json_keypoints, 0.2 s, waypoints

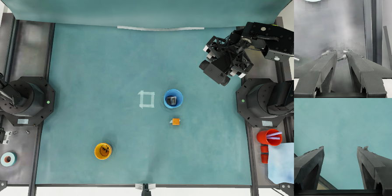R 107 -256 155, -2 -1 -100, 65 76 -2, 40. L -132 551 39, 0 2 -100, 14 99 2, 12. Camera -146 3 788, 21 -1 -98, 1 -100 1
{"right": {"points": [108.6, -255.4, 274.7, 87.0, -279.2, 155.2, 126.2, -233.4, 154.2]}, "left": {"points": [-132.3, 548.8, 159.4, -129.9, 566.8, 39.7, -134.4, 535.1, 39.1]}}

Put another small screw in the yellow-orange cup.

{"right": {"points": [108.6, -255.4, 274.7, 87.0, -279.3, 155.2, 126.3, -233.4, 154.2]}, "left": {"points": [-134.0, 522.3, 209.8, -130.3, 532.4, 89.9, -133.5, 512.7, 89.8]}}
